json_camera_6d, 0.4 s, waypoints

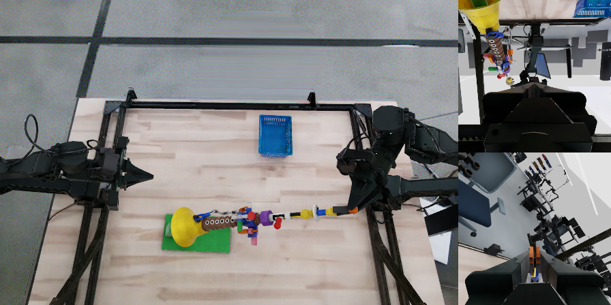R 265 116 691, -56 80 -23, -55 -56 -62, 12. L -209 63 846, 97 11 21, 2 -91 41, 0. Camera 1045, 0 -42 -91
{"right": {"position": [0.265, 0.116, 0.691], "rotation": [0.623, 0.223, -0.750, -0.549, -0.558, -0.622], "gripper": 0.012}, "left": {"position": [-0.209, 0.063, 0.846], "rotation": [-0.234, 0.396, 0.888, 0.017, -0.911, 0.411], "gripper": 0.000}}

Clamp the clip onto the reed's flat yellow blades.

{"right": {"position": [0.263, 0.118, 0.693], "rotation": [0.623, 0.230, -0.747, -0.540, -0.565, -0.624], "gripper": 0.006}, "left": {"position": [-0.209, 0.063, 0.847], "rotation": [-0.235, 0.396, 0.888, 0.017, -0.911, 0.411], "gripper": 0.000}}
